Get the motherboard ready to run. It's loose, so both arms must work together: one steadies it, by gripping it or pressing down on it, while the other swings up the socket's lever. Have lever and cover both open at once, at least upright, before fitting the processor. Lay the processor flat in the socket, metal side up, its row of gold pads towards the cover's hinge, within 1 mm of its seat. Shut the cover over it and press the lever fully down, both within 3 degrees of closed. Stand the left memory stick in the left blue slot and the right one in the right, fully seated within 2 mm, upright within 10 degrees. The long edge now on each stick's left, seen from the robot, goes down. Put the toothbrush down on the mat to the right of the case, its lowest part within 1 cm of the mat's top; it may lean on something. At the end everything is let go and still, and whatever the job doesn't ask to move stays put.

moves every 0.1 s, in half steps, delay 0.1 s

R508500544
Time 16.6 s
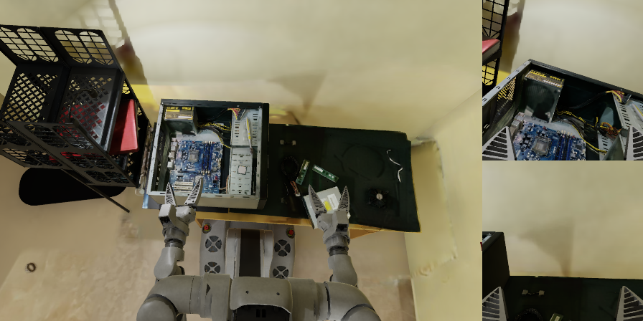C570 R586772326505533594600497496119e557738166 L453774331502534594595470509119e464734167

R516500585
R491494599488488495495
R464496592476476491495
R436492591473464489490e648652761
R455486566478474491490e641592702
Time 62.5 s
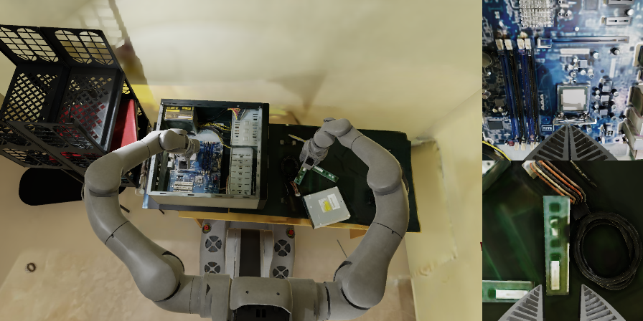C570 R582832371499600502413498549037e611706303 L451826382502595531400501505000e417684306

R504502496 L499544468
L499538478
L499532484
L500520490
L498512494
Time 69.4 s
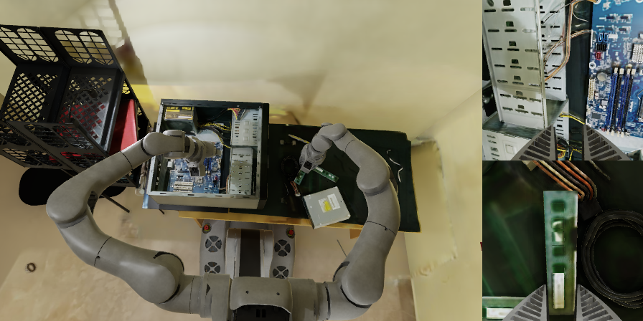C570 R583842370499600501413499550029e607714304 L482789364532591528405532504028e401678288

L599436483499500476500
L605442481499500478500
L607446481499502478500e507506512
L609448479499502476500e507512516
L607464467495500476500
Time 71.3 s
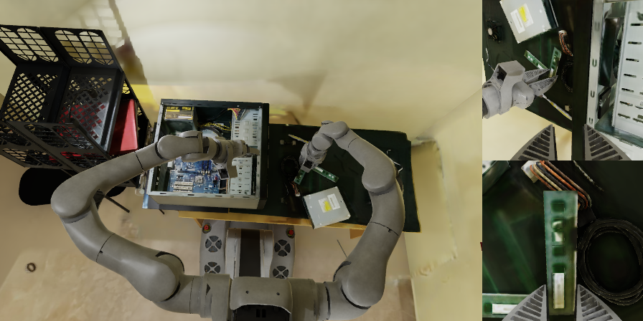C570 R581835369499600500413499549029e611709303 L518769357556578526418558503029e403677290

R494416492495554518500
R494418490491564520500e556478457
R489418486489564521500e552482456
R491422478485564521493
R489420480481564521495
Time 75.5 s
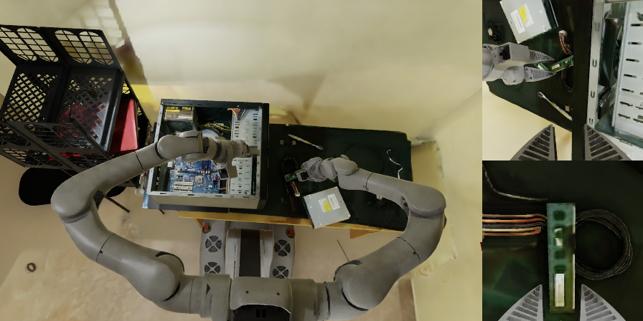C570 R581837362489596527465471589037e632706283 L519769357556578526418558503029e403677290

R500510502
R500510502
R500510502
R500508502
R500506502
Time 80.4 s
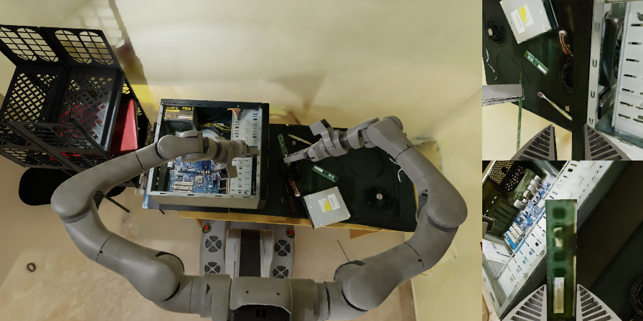C570 R549780355433574500563558551028e631701285 L519769357556578526418558503029e403677290

R411504480447534518500
R409504478445532519500
R413508474443528517500
R451510482466514508500
R490510490490502500500
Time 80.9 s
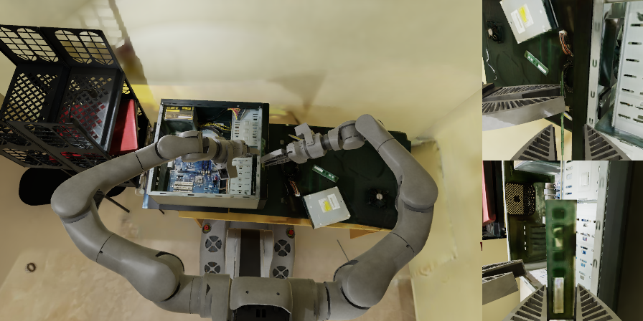C570 R526779351419558491558582500028e623706294 L519769357556578526418558503029e403677290

R502506494
R504506494
R502504492
R502504492
R502502496
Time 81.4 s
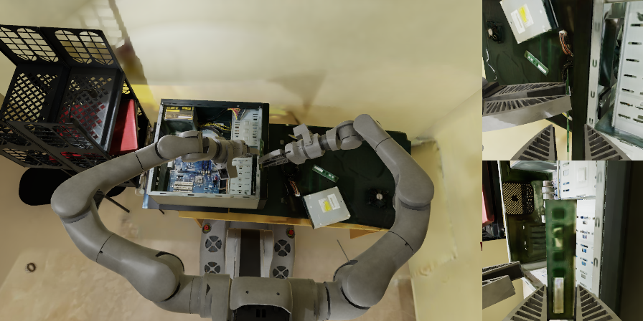C570 R525779351419557490558582498028e622707295 L519769357557578526418558503029e403677290

hold
hold
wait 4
L512514503500502500500
L522526509498504500500
L521530511
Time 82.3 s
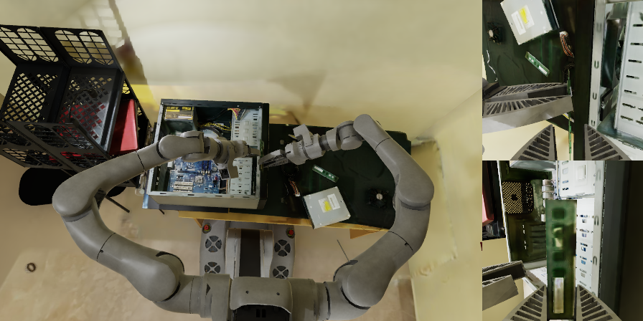C570 R525780351419557490558582497028e622707295 L520770358557578525419558504029e404677292

L510520506
L508518506
L508518510
L508518508
L506514508
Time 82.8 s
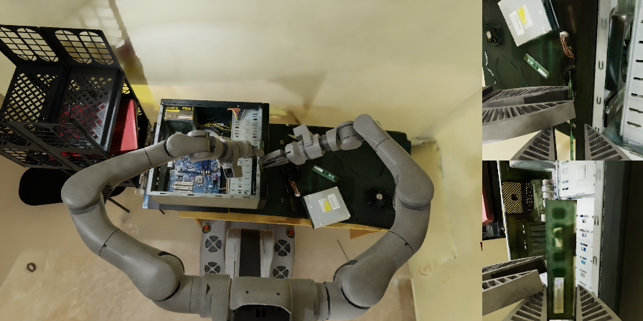C570 R525780351419557490558582497028e622707295 L524775359557578524419558504029e407679296

L502510506
L502510506
L504512508
L504512508
L504512508
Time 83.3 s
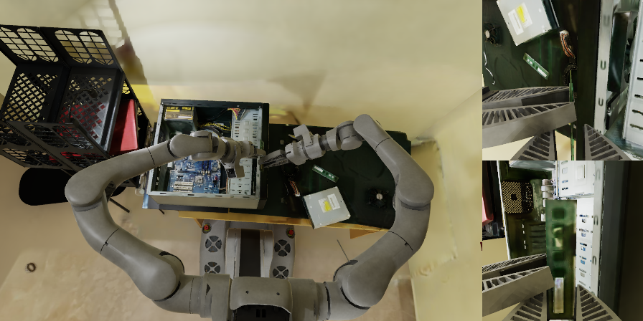C570 R525780351419557489558582497028e622707295 L525777359557578524419558504029e408679298

L502508506502500500495
L498506504502500500495
L498504502500500500490
L498502502500500500490
L498502502500500500490
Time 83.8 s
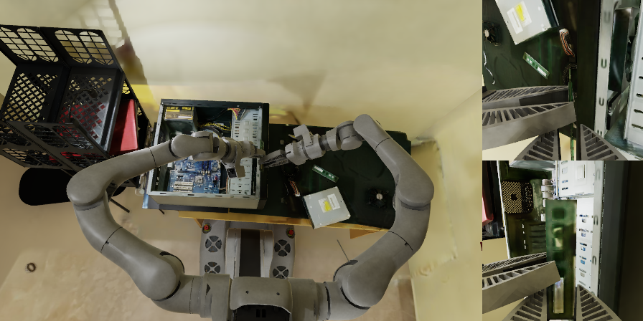C570 R525780350419557489558582497028e622707295 L526778360558578524419558505017e409680298

L498502502500500500493
L498504500500500500495
L500500500500500500495
hold
hold
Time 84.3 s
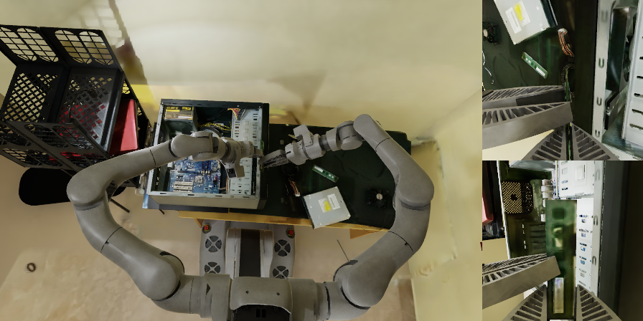C570 R525780351419557490558582497028e622707295 L526778360557578524419558505003e409680299

hold
hold
L502498500500500500505
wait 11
R498500500500500500515
R498500500500500500515
R500500500500500500510
hold
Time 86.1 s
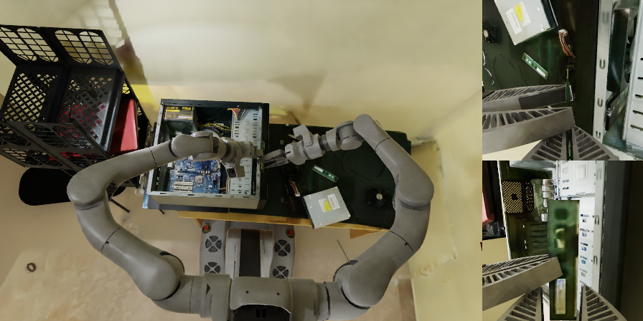C570 R525780350419557489558582497041e622707295 L526778360557578524419558504002e409680298

hold
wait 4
R536478504 L454488502502500510500
R572454509 L408476504505498522500
R593456518510494492500 L390484511507498526500
R601476519519488483500 L391498515507498526500
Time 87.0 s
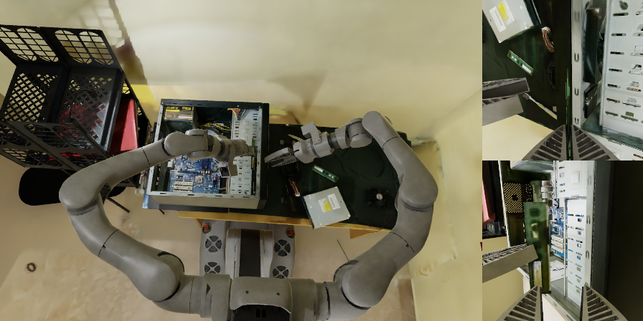C570 R535776351420559489559581499042e623705294 L514776361549583527413550505002e406678294

R603498519525482479500 L389520523507500526500e477508475
R603512521529480475500 L393532529507500526500e483518483
R599522517529476473500 L389552527505498528500
R597528520529474473500 L391552527505498528500
R589538514527472471500e515470485 L397554527505498528500
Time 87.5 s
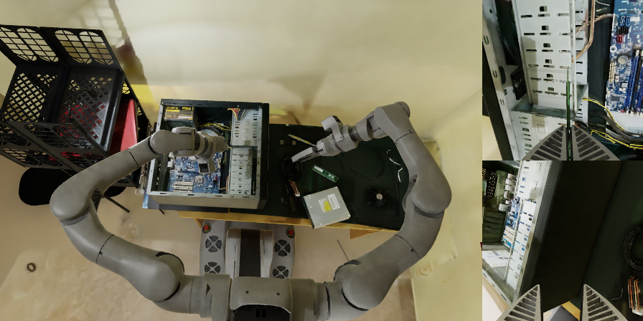C570 R563780356438578491574562528042e625700292 L487781368529590534404528507002e402678290

R589548510525470471500e517472481 L401558527505498528500
R583546514525468471500 L423574522503498526500
R582556508523468471500 L441588521503500526500
R582562502519468471500 L461606518505500528500e528552547
R584564502517468469500 L475616515505498528500e541564556
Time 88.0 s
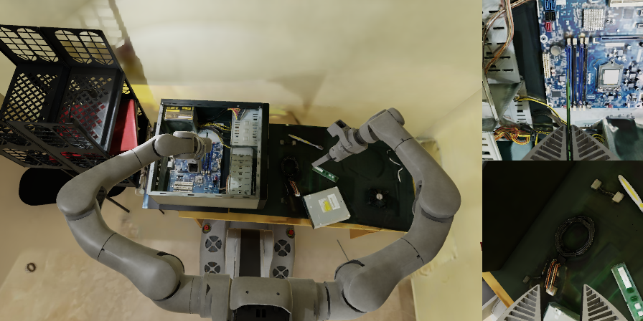C570 R587796357465593495575531559042e629697288 L467797377506592540400503507002e404683294

R582566504515466469500 L488622503501498522500
R582566504513466469500 L492612502501500518500
R578570502509464468500 L496590500498500510500
R574574501507464468500 L498574494
R544572500503478482500e498538500 L498548496
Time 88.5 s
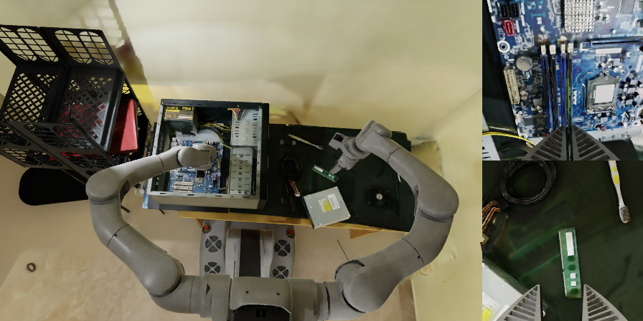C570 R610814358495600500557503582042e631699285 L464821379492590542401488506002e413695304

R518570499502492494500e496548500 L498530494
R510580490 L496516496
R504580494 L496514496
R496548498 L496512498
R494516498 L496512498
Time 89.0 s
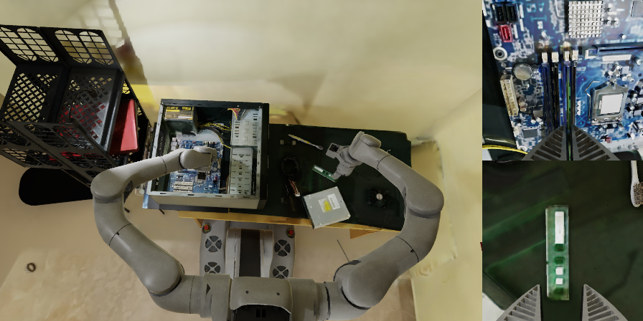C570 R615832358501600501552499586042e629708286 L465826379492591542401489506002e415698306

R496500504 L494510496
R496498506 L494508496
R496498506 L496508496
R496498504 L496508496
L496508496
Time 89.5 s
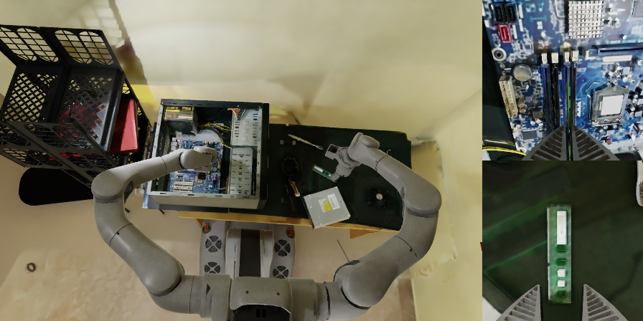C570 R615833358501600501552499586042e629709286 L465827379492591541401488506002e415698306

L498504498
hold
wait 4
R500516498 L500502500
R500528496 L498504502
R500526494
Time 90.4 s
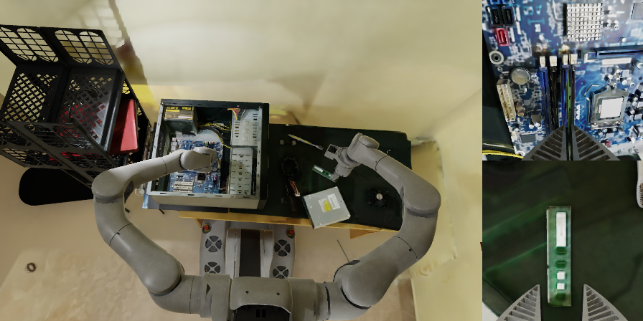C570 R614834358501600501552499586042e629710286 L464828379492591541401488506002e415698306

R500520496 L500502500
R500520498
R500518498 L500502500
R500512498 L500502500
R500510500 L500504500
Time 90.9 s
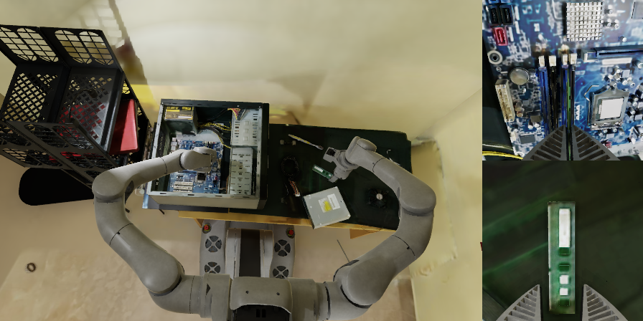C570 R614839357501600501552499586042e628712287 L464828379492591541401488506002e415699306

R500510502
R500512500 L500504500
R500508500
R500506500
R500504502
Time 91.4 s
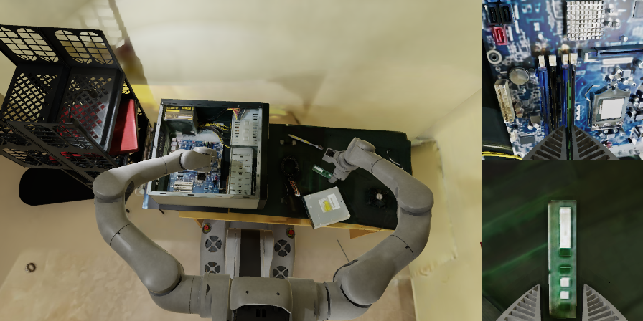C570 R614842357501600501552499586042e627714287 L464829379492591541401488506002e415699306

R500506500
R500506500
hold
hold
hold
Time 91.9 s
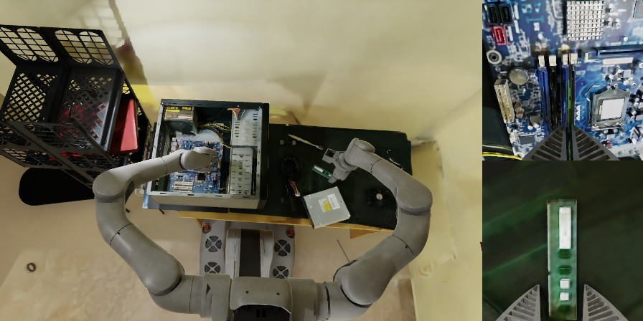C570 R614842357501600501552499586043e627714287 L464829379492591541401488506002e415699306

hold
R500500502498500502495 L502502498
R500500502498500502495
R500502500500500500490
R500500498500500500490 L502502500
R504500500500500500490 L504502500
R506496502500500498490
